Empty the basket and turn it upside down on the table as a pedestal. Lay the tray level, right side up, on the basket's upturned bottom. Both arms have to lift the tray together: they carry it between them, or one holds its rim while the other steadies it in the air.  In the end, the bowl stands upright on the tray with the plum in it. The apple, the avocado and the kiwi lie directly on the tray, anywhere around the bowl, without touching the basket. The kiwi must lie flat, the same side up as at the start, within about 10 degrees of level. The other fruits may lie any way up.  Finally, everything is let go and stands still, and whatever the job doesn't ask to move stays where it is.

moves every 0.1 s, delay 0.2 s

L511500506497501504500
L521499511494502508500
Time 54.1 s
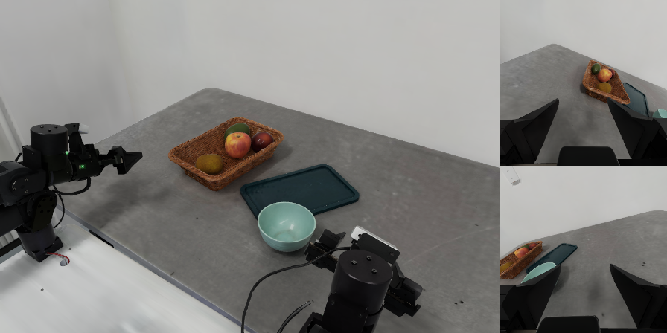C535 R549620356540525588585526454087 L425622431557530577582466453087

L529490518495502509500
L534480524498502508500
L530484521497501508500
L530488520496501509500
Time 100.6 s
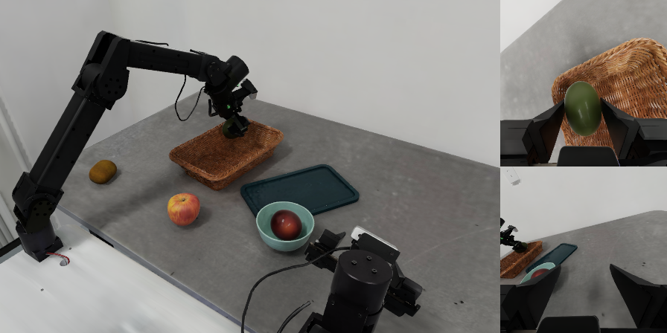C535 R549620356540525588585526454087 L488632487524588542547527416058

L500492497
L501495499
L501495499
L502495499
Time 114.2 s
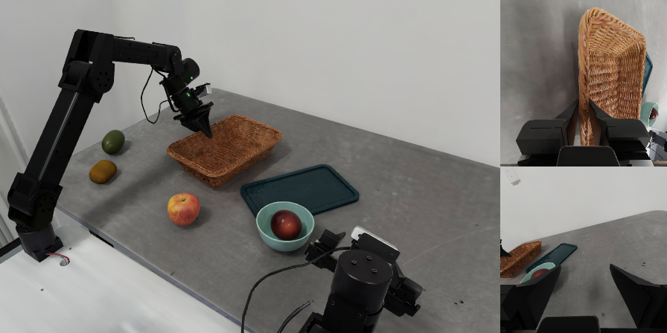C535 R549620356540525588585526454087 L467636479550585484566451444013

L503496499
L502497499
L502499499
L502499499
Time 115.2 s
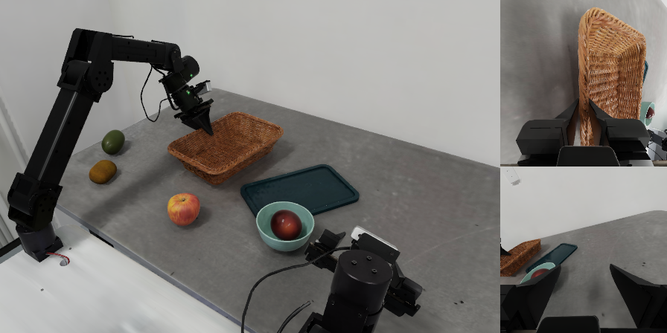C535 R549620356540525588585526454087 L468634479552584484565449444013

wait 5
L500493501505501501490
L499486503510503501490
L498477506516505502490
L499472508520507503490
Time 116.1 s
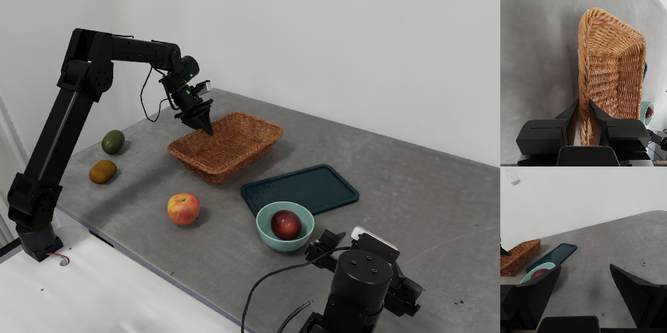C535 R549620356540525588585526454087 L468634479552584485565450443013

L498473508521507504490
L497475507521507504490
L496476507521507504490
L497476508522506504490
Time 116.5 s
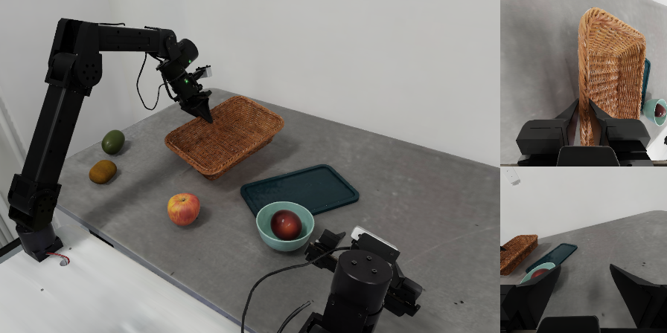C535 R549620356540525588585526454087 L468623480550587499560464429013

L498476508522506503490
L498477508522506503490
L498477508523506503490
L498478508523506504490
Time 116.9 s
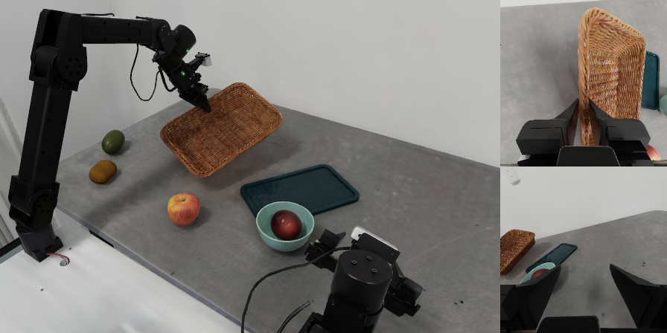C535 R549620356540525588585526454087 L467615481548587514554484418013

L498478507523506504490
L498478507523505503490
L498479507524505503490
L498478507524505503490
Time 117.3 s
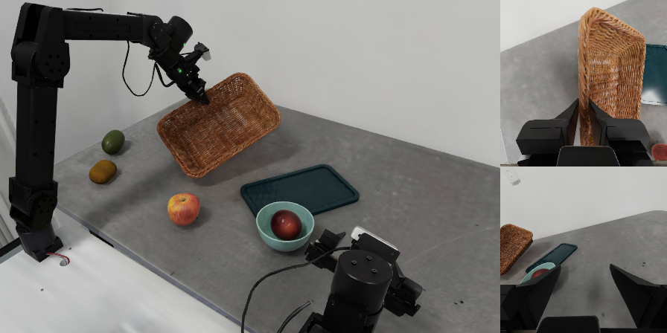C535 R549620356540525588585526454087 L467608481547583529546505411013

L498478507524505503490
L498477506524505502490
L498477506525504502490
L497476506525504502490
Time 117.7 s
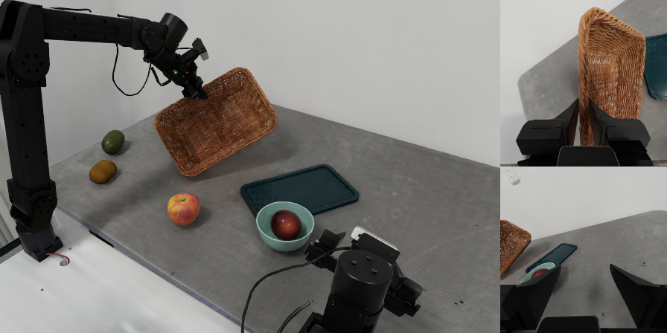C535 R549620356540525588585526454087 L467604480548577542538524411013

L497476506525504502490
L497476505525504501490
L497477504525503501490
L497477504525503501490
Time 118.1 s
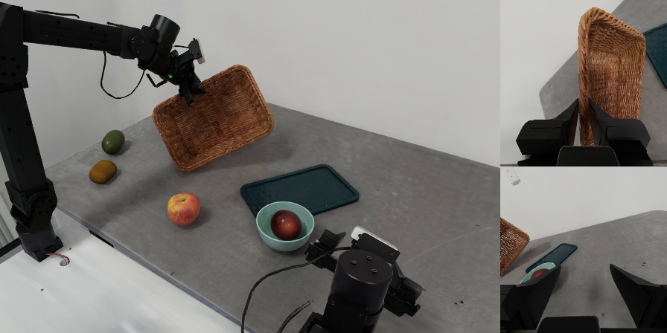C535 R549620356540525588585526454087 L466599478552565555527549417013

L496478505525503501490
L495479504525503501490
L495481503525503501490
L494483502526503500490
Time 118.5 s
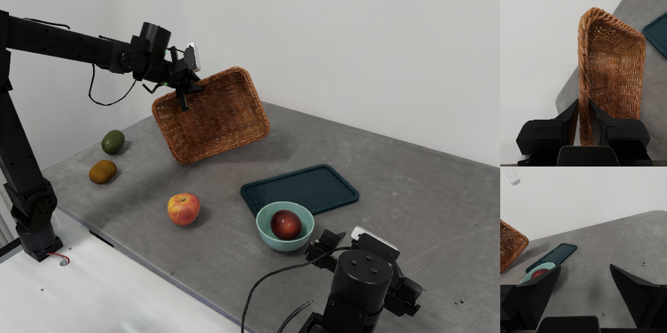C535 R549620356540525588585526454087 L466596477555554563519566427013

L494486502525503500490
L494488501525503500490
L493492501524502501490
L491494501524502501490
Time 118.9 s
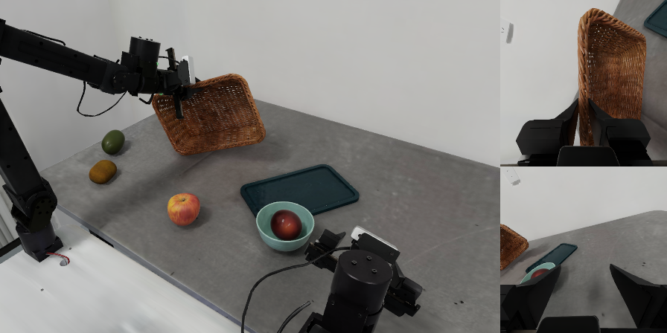C535 R549620356540525588585526454087 L466595474562537569511584446013

L490496501524502500490
L490498501524502500490
L490501500524502500490
L490503500523502500490
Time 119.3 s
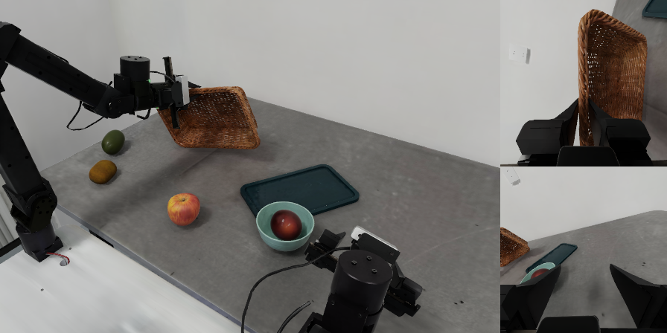C535 R549620356540525588585526454087 L464597472568521570505595468013

L490505500522502500490
L490505500519500499490
L490502501515499499490
L491500502511498498490
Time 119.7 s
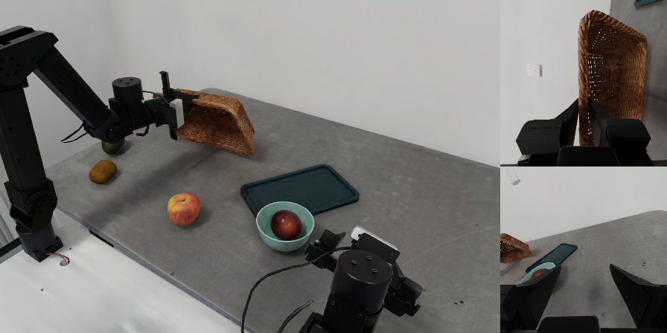C535 R549620356540525588585526454087 L463602471574506567501600491013

L491500503507497498490
L492500502505496498490
L493501503504496498490
L493503503504496499490
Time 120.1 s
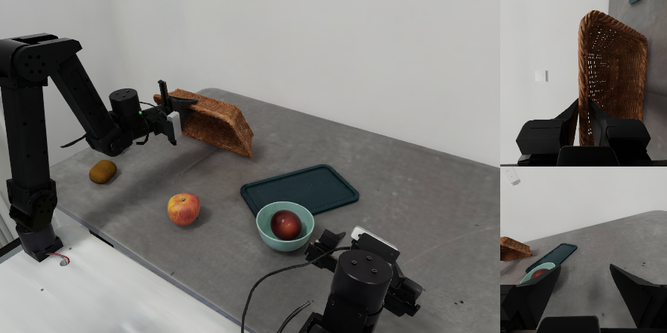C535 R549620356540525588585526454087 L462605470576499564501600501013

L492505503503495499490
L492504503502495499490
L492502503501495499490
L493501504500495499490
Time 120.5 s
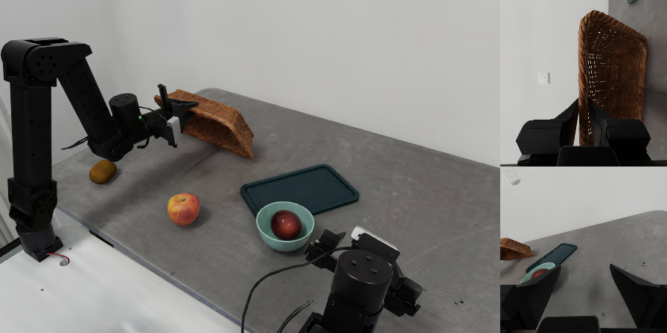C535 R549620356540525588585526454087 L462607470577495563501600506013

L493501504499495500490
L493501504499495500490
L493502504499495500490
L493502504499495500490
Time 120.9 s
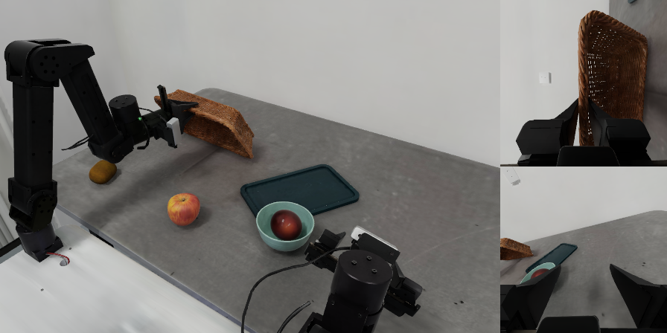C535 R549620356540525588585526454087 L462607470577495563502600506013

L493501504499495500490
L493501504499495500490
L493502504499495500490
L493502504500495499490
L493501504500495499490
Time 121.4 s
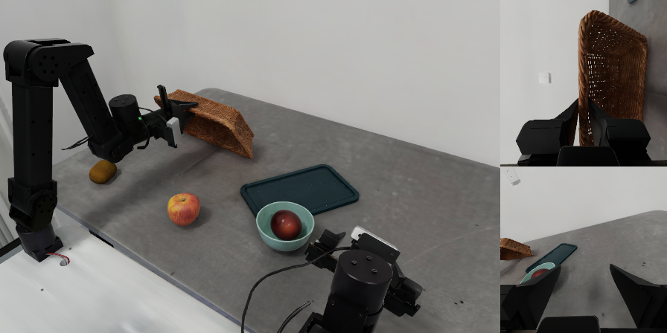C535 R549620356540525588585526454087 L462607470577495563502600506013

L492501504499495500490
L493501504499495500490
L493501504499495500490
L489505498496495502514
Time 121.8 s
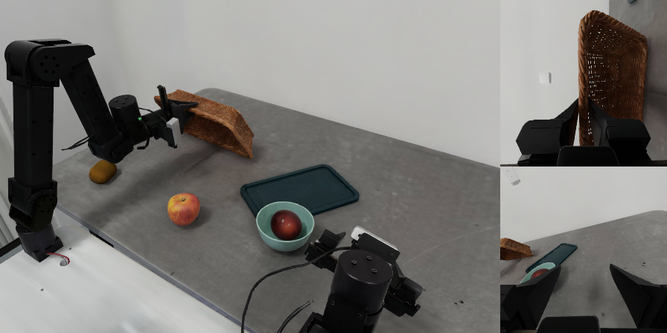C535 R549620356540525588585526454087 L462607470577494563502600507013

L484508492493494504511
L482512488491494505523
L483513489491494506515
L484513490491494506522
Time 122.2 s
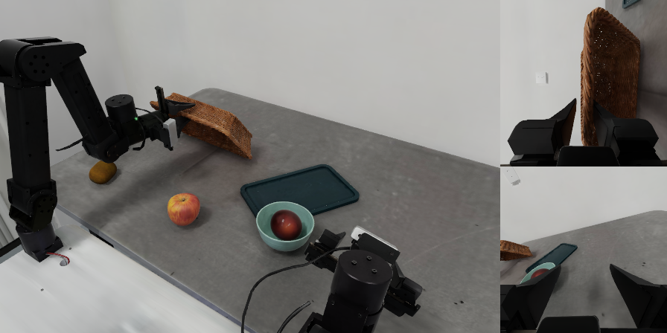C535 R549620356540525588585526454087 L460608467578500563498600501026

L484514491491494506515
L485515493492493507522
L486515493492493507515
L486516495492493507521
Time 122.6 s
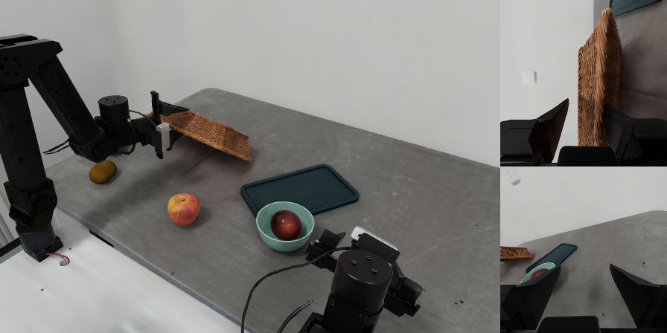C535 R549620356540525588585526454087 L457613461576514563491599490054

L487517496492493507514
L488519497492493507514
L489521497492493507508
L489524497493493508505
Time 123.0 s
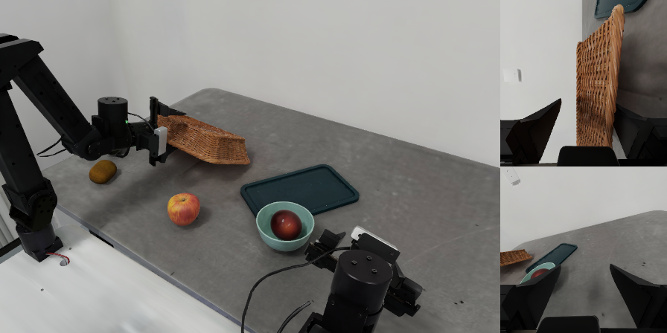C535 R549620356540525588585526454087 L454618458573527563483596478079

L489525498493492508500
L490524499494492507500
L490524500494493507500
L491520501495493506500
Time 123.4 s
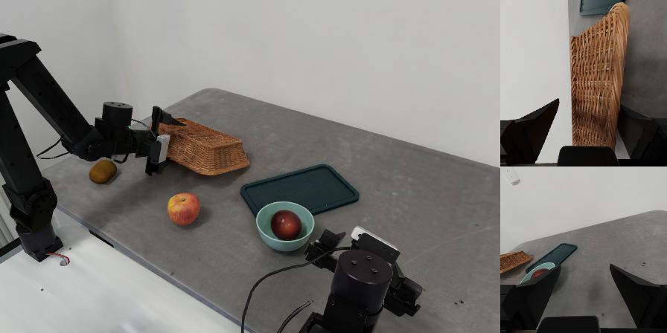C535 R549620356540525588585526454087 L452627456567540562475591468085

L492517502496493506500
L494508504499494503500
L494502505501495501500
L490498499502495500500
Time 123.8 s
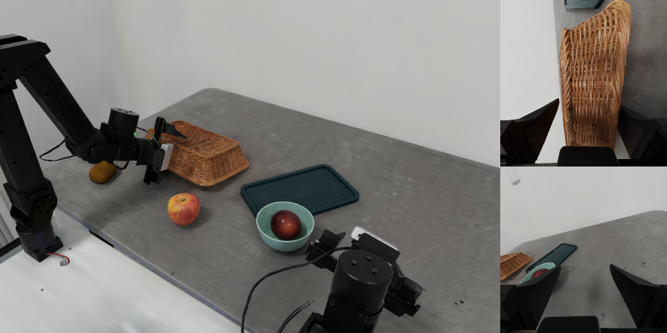C535 R549620356540525588585526454087 L451634455562550560470586460085

L486496492503495500500
L483496487502496500500
L482497487502496500500
L483495487502496501500
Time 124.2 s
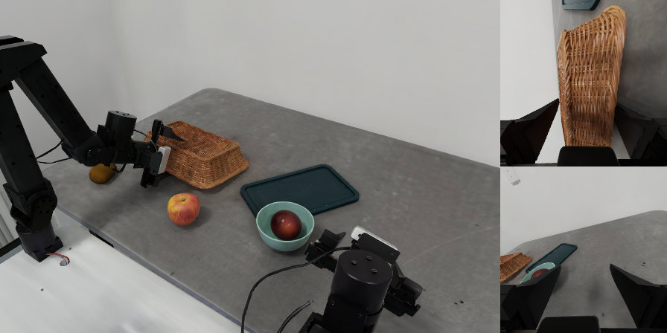C535 R549620356540525588585526454087 L449635452562550560470586459085

L485494488501496501500
L486494491501496501500
L488498495501496501500
L487494494501496501500
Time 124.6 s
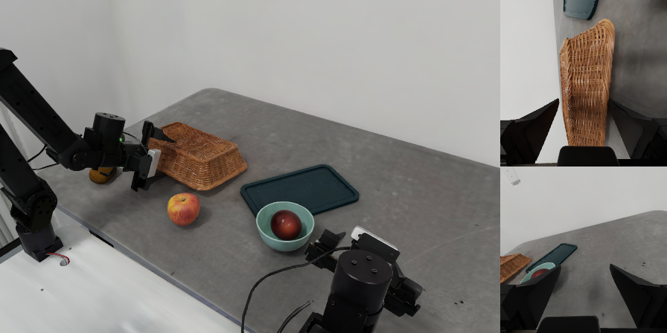C535 R549620356540525588585526454087 L445632446562549561470587460085

L485488491502496501500
L488494493501496501500
L490504498499496502500
L492505501499495502500
